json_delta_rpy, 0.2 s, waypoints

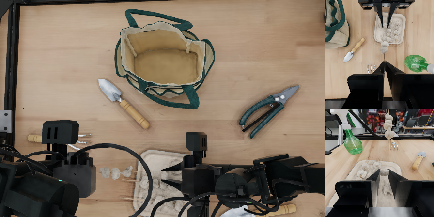R -65 41 47, -1 91 -41, 100 1 1, 17. L -52 191 157, -1 -29 -96, -100 0 1, 1. Camera 4 -1 706, 12 8 -99, 0 -100 -8

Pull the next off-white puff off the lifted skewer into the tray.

{"right": {"position": {"x": -1.3, "y": -2.0, "z": -2.0}, "rotation": {"roll": 0.0, "pitch": 0.1, "yaw": -0.4}, "grip": 0.13}, "left": {"position": {"x": 0.3, "y": 0.1, "z": 0.0}, "rotation": {"roll": 0.1, "pitch": 0.0, "yaw": 0.0}, "grip": 0.00}}
